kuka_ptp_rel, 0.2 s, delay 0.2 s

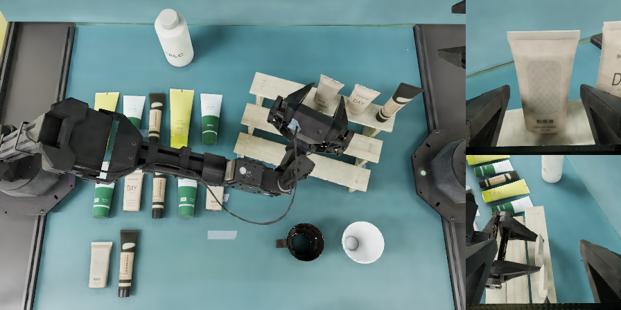R joints -24 -54 27 0 58 0, 90 -254 404, 33 80 -50, 92 -39 0, 62. L joints -8 47 -23 91 67 -112, 123 -156 159, 88 -46 -13, -46 -89 0, 54. Camera -173 -2 778, 27 3 -96, 2 -100 -3

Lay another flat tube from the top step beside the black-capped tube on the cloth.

L: PTP_REL {A1 -0.08, A2 0.41, A3 -0.52, A4 0.15, A5 0.59, A6 0.20}
L: GRIP(23.2)
